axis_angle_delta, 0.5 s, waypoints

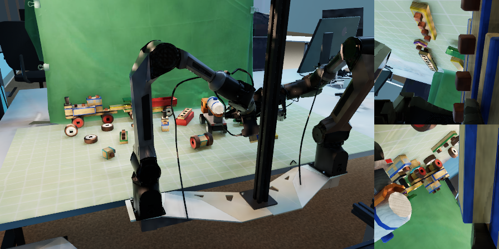R 218 -123 184, 43 85 -30, -66 52 54, 31. L 154 -89 155, 66 -51 -55, 42 86 -30, 31. Camera -689 424 499, 88 -31 -36, -33 -94 0

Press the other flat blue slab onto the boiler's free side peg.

right position: 0.0 0.0 0.0; rotation: 0.69 0.15 -0.71 0.1; gripper: 1.9
left position: 0.5 -0.2 -0.4; rotation: -0.39 -0.02 0.92 0.2; gripper: 1.9
